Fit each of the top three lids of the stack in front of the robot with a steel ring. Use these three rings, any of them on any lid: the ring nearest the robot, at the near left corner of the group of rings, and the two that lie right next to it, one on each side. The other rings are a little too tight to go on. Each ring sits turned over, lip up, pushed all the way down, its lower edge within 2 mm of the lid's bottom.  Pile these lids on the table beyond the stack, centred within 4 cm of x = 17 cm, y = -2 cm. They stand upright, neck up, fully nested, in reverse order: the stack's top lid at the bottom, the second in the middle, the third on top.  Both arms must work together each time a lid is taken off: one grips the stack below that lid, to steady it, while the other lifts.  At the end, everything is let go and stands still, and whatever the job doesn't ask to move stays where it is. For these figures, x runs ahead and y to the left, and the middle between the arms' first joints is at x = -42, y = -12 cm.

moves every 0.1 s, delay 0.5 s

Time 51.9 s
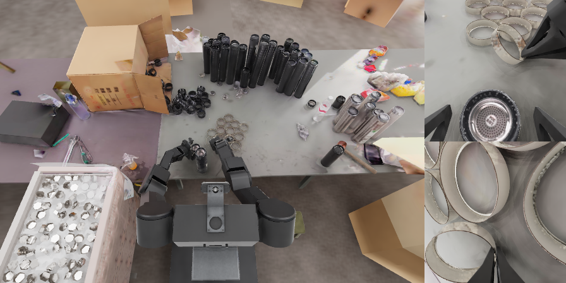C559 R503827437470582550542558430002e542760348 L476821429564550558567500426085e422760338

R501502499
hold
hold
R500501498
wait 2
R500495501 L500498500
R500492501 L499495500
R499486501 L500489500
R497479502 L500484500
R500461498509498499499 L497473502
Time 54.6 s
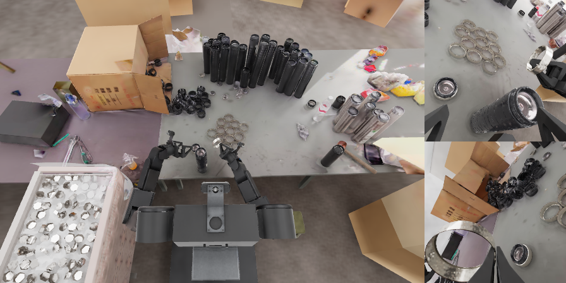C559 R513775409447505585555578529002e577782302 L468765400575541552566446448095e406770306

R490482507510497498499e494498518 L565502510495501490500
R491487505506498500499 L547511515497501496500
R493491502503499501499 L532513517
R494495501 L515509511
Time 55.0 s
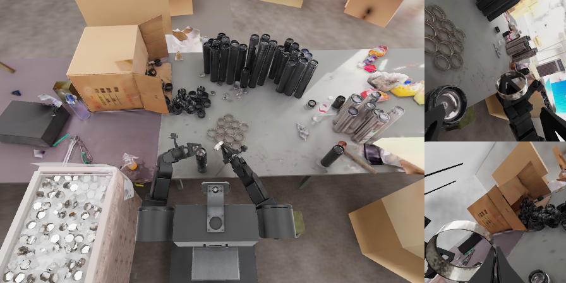C559 R513761399436473572550556566002e588779301 L484751390581525554544415473099e424780302

R494495500 L508504506
R494495500 L504500503
R494495500 L503499503
R494495500 L503499503
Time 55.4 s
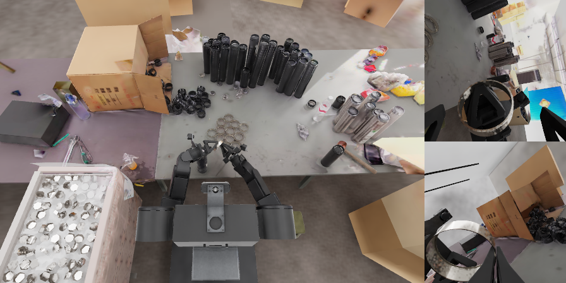C559 R512757399432467565548546574002e589778305 L505751393583516554532408479099e442784306

R496496500 L503499502
R498497500 L502500500
R499498500
hold
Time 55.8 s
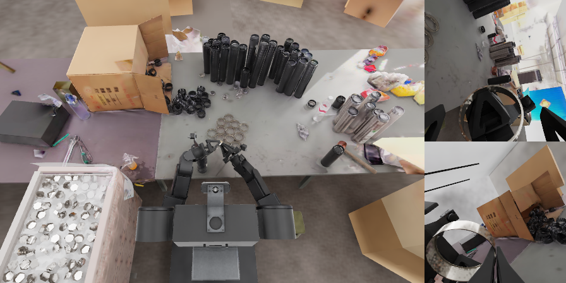C559 R512757399432467565548546574002e589778305 L507753394583517553532408480099e444783307

hold
L500500501497500498481
L500500502495500495481
L500499502497500496486
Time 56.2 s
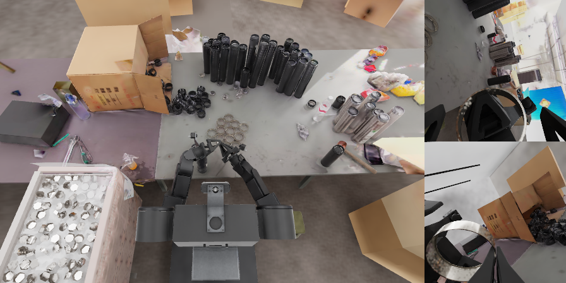C559 R511756399432466565548546575002e588778306 L508752395583517553532408480099e444783308

L497500503
L496500502
L496500502
L496500501
L496500501
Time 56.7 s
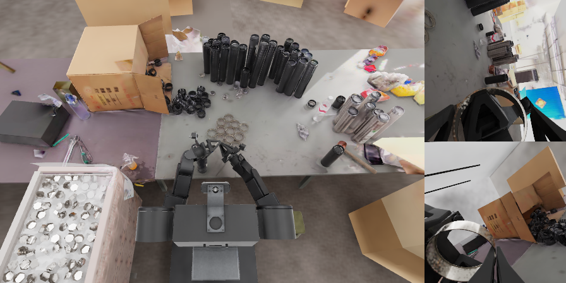C559 R511756399432466565548546575002e588778306 L509752395584516552529406482078e445783308

L497500501500499500460
L498500501500499500460
L499500500500500500460
L499500500500500500460
L499500500500500500460
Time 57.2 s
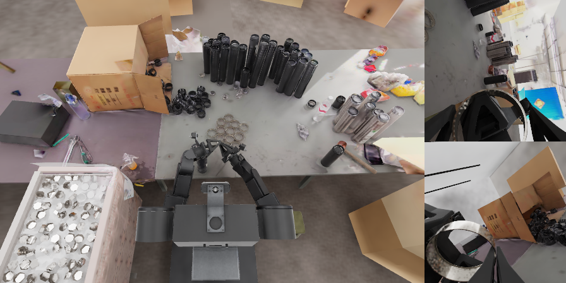C559 R511756399432466565548546575002e588778306 L509752395584516552529406483076e446783308

R500500500500500500523
R500500500500500500523
R501500500500500500517
R501500500
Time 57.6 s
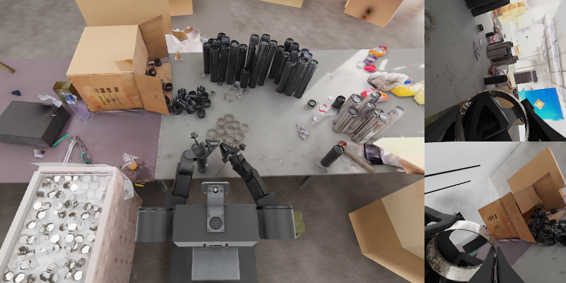C559 R511756399432465565548546575002e588778306 L509753396584516552529406483066e446783308

hold
hold
hold
R506503495
